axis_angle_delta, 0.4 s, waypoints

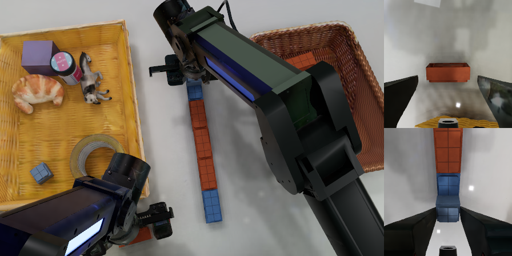R 515 -102 44, 16 -2 -99, 11 99 0, 31. L 229 87 55, -18 0 -98, -1 100 0, 79. Camera 210 -22 802, 25 -6 -97, -24 -97 0

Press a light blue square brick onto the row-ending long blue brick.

right position: 0.0 0.0 -0.6; rotation: 0.27 -0.41 0.87 0.3; gripper: 0.0
left position: 0.0 0.0 -0.1; rotation: -0.07 0.96 0.29 0.2; gripper: 8.0
